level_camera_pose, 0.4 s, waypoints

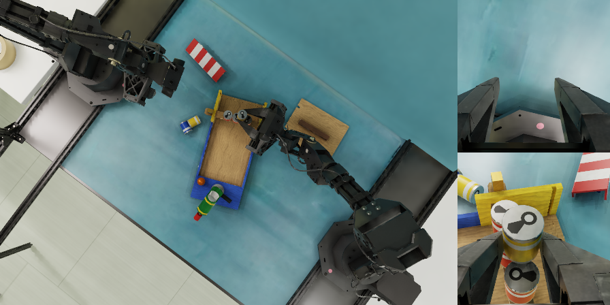R 46 965 160, -78 42 46, 48 -7 87, 25. L -187 903 238, 19 98 -7, -34 0 -94, 39. Camera 1068, 0 100 6, 100 0 0
R512741290422542546548493587025 L453726309519598493466500406039

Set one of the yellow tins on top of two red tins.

R512742289422543545548494588000 L453726309519598492465499406040
